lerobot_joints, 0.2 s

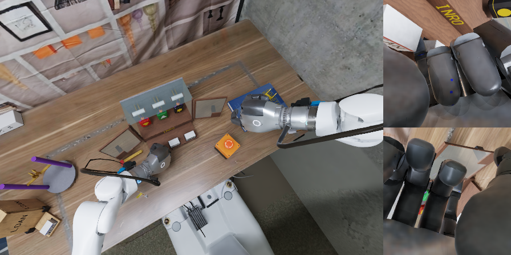R joints -59 -69 18 -130 -66 58 24, 482 -262 253, 65 -36 -67, -48 -88 -1, 42, tips -53 -133 240, -51 -188 240, -11 -127 172, 11 -127 167, 23 -134 139. L joints 25 39 43 -96 132 -43 31, 559 66 40, 82 -3 -57, -4 -100 0, 41, tips -75 139 221, -76 194 222, -32 148 128, -13 151 125, 2 166 111. Camera 351 12 776, 29 -16 -94, -47 -88 0
{"right_j1.pos": -59.1, "right_j2.pos": -69.0, "right_j3.pos": 17.9, "right_j4.pos": -130.0, "right_j5.pos": -66.2, "right_j6.pos": 58.0, "right_j7.pos": 23.9, "right_grip.pos": 44, "right_thumb_x.pos": -52.8, "right_thumb_y.pos": -132.9, "right_thumb_z.pos": 240.2, "right_index_x.pos": -50.6, "right_index_y.pos": -187.6, "right_index_z.pos": 240.2, "right_middle_x.pos": -10.8, "right_middle_y.pos": -127.3, "right_middle_z.pos": 172.5, "right_ring_x.pos": 10.7, "right_ring_y.pos": -126.8, "right_ring_z.pos": 166.8, "right_little_x.pos": 22.9, "right_little_y.pos": -134.0, "right_little_z.pos": 139.4, "left_j1.pos": 25.4, "left_j2.pos": 39.5, "left_j3.pos": 43.4, "left_j4.pos": -95.7, "left_j5.pos": 131.9, "left_j6.pos": -43.2, "left_j7.pos": 31.0, "left_grip.pos": 44, "left_thumb_x.pos": -75.1, "left_thumb_y.pos": 139.5, "left_thumb_z.pos": 220.5, "left_index_x.pos": -75.7, "left_index_y.pos": 194.2, "left_index_z.pos": 221.7, "left_middle_x.pos": -32.2, "left_middle_y.pos": 148.3, "left_middle_z.pos": 127.6, "left_ring_x.pos": -12.9, "left_ring_y.pos": 150.6, "left_ring_z.pos": 125.2, "left_little_x.pos": 1.7, "left_little_y.pos": 166.1, "left_little_z.pos": 111.4}

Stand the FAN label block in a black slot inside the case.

{"right_j1.pos": -59.1, "right_j2.pos": -69.0, "right_j3.pos": 17.9, "right_j4.pos": -130.0, "right_j5.pos": -66.2, "right_j6.pos": 58.0, "right_j7.pos": 23.9, "right_grip.pos": 46, "right_thumb_x.pos": -52.6, "right_thumb_y.pos": -133.4, "right_thumb_z.pos": 240.2, "right_index_x.pos": -50.5, "right_index_y.pos": -187.3, "right_index_z.pos": 240.2, "right_middle_x.pos": -10.8, "right_middle_y.pos": -127.3, "right_middle_z.pos": 172.5, "right_ring_x.pos": 10.7, "right_ring_y.pos": -126.8, "right_ring_z.pos": 166.8, "right_little_x.pos": 22.9, "right_little_y.pos": -134.0, "right_little_z.pos": 139.4, "left_j1.pos": 25.3, "left_j2.pos": 39.0, "left_j3.pos": 44.0, "left_j4.pos": -94.5, "left_j5.pos": 132.5, "left_j6.pos": -42.6, "left_j7.pos": 31.3, "left_grip.pos": 0, "left_thumb_x.pos": -75.1, "left_thumb_y.pos": 139.4, "left_thumb_z.pos": 220.5, "left_index_x.pos": -75.7, "left_index_y.pos": 194.1, "left_index_z.pos": 221.7, "left_middle_x.pos": -32.2, "left_middle_y.pos": 148.3, "left_middle_z.pos": 127.6, "left_ring_x.pos": -12.9, "left_ring_y.pos": 150.6, "left_ring_z.pos": 125.2, "left_little_x.pos": 1.7, "left_little_y.pos": 166.0, "left_little_z.pos": 111.4}
